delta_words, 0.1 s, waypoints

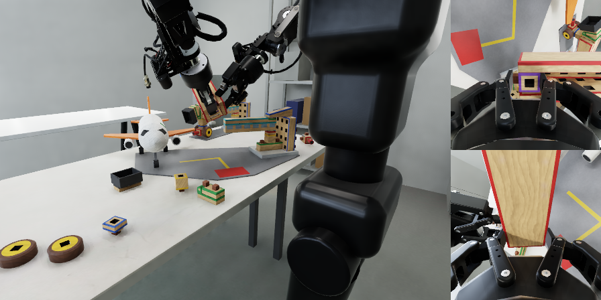R -12 81 765, -64 65 -41, 24 68 70, 64. L -45 91 726, 19 69 70, -36 -61 71, 42. Camera 296, 0 29 96, 100 0 0

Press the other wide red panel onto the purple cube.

R left 1 down 4 away 3 ccw 2 tipright 1 close 40 L left 3 down 3 away 2 tipaway 1 cw 2 close 42
